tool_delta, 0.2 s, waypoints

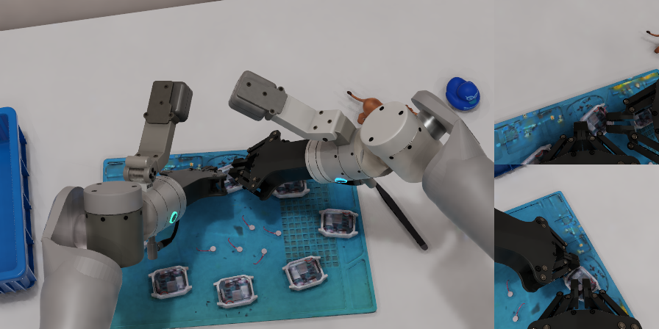R -12 869 457, -69 68 24, 34 0 94, 6. L -47 888 462, 35 71 61, 94 -27 -22, 0. Camera 911, 0 88 47, 100 0 0

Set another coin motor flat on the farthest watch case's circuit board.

R496503503500500500497
